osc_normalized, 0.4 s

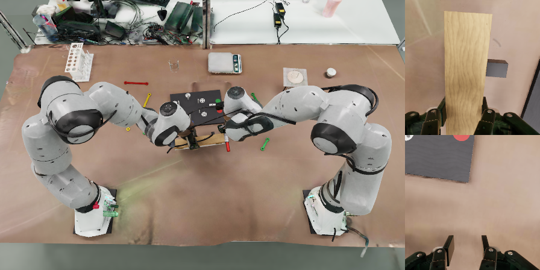R 340 -111 54, 2 -2 -100, 27 -96 3, 42. L 280 62 70, 8 -29 -95, 99 17 3, 46. Camera -300 28 1286, 45 0 -89, 0 -100 0

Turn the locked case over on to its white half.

[0.010, -0.005, 0.002, -0.002, -0.003, 0.001, 0.04, -0.002, 0.002, -0.133, -0.003, -0.005, 0.006, 0.88]
